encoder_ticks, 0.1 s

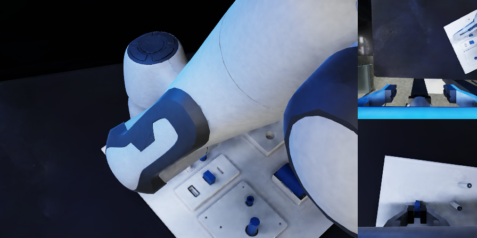R joints 19 37 2 -119 -4 156 36, 535 -34 30, 0 0 -100, 56 -83 0, 9. L joints 0 -38 1 -160 0 119 46, 321 258 307, -4 0 -100, 0 -100 0, 78. Camera 128 27 750, 54 -13 -83, -23 -97 0
2266,2463,2076,693,2000,3821,2454,9,2052,1616,2059,233,2053,3407,2573,78

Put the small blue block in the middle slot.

2265,2447,2077,684,2002,3814,2455,0,2052,1616,2059,233,2053,3407,2573,78
